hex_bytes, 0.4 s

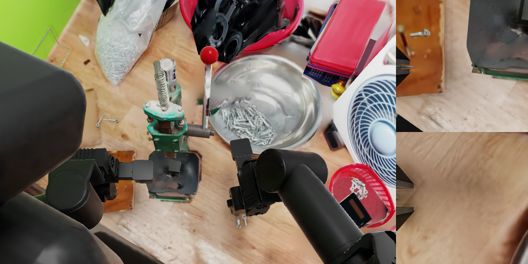R 115 929 229, 0 100 1, 99 0 17, 25. L -222 905 265, 0 100 1, 3 1 -100, 5. Camera 947, 0 90 43, 100 0 0

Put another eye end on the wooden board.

78F7FB81B800800800C5980780087F800800800FFF
